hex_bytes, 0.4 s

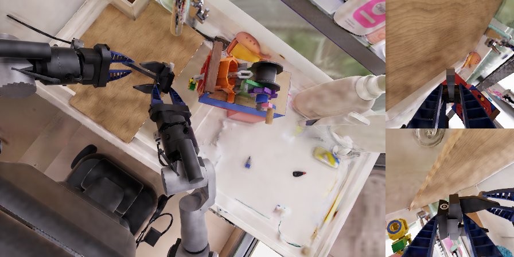R 10 648 176, -23 48 85, -92 -40 -2, 42. L -91 646 235, 79 56 25, 25 -67 70, 28. Camera 743, 15 98 8, 99 -15 0

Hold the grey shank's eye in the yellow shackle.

800800800800800800FFF8027FD870800800800B8B
